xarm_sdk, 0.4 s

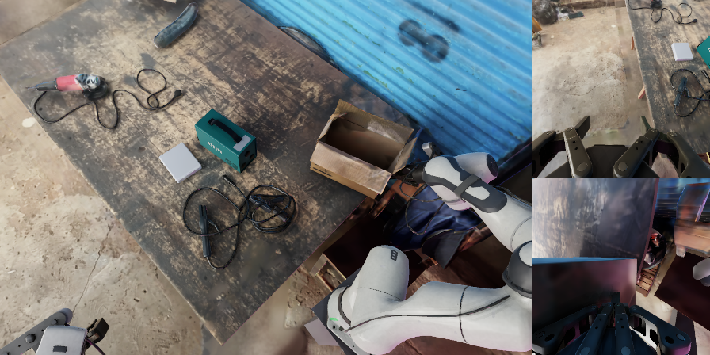R 250 -707 102, 53 20 -83, -75 -35 -56, 1. L 348 330 401, 48 0 -88, 0 -100 0, 85. Camera 86 7 1222, 35 -27 -90, -60 -80 0
right.set_servo_cartesian([250.3, -707.3, 101.8, -145.7, -2.2, -66.3])
right.set_gripper_position(6)
left.set_servo_cartesian([347.8, 330.5, 401.1, -179.7, -28.4, 0.0])
left.set_gripper_position(822)

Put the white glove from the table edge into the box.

right.set_servo_cartesian([283.2, -694.0, 99.7, -144.5, -1.9, -67.5])
right.set_gripper_position(12)
left.set_servo_cartesian([347.9, 330.3, 401.1, -179.7, -28.4, 0.0])
left.set_gripper_position(820)
